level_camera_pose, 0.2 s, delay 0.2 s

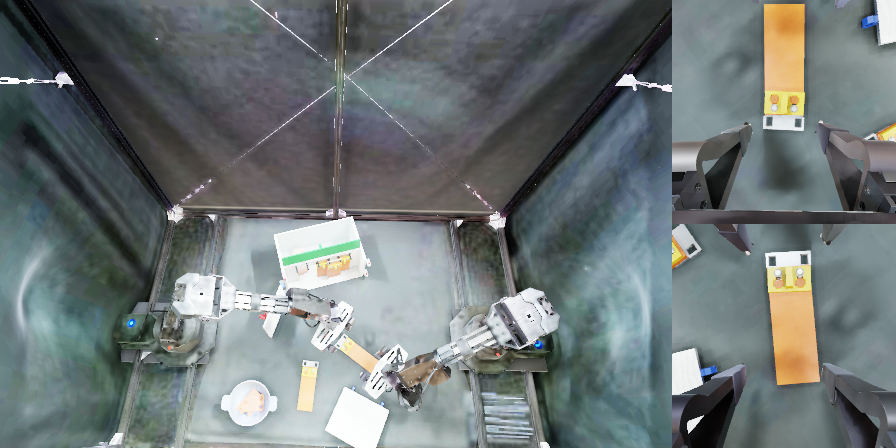R 124 1182 144, -29 93 21, 66 3 75, 59. L 34 1200 225, 21 97 -14, -59 1 -81, 60. Camera 1242, 1 89 46, 100 -2 0
R531795286471593521566503575059 L508800306521597486441501419060

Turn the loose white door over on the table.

R534786273457589519578526557061 L508800306521597486441501420061
